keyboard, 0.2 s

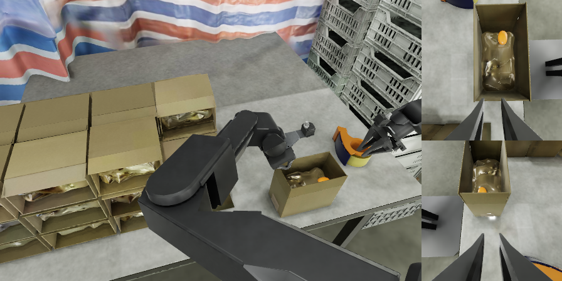R 449 622 542, -68 71 -16, -23 -1 97, 20. L 202 602 483, 46 88 12, 24 1 -97, 22. Camera 800, -1 73 69, 100 1 0

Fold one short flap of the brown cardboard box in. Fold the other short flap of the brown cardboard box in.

R> a9 f5 s4 x1 L> a10 f5 s6 i1 l3
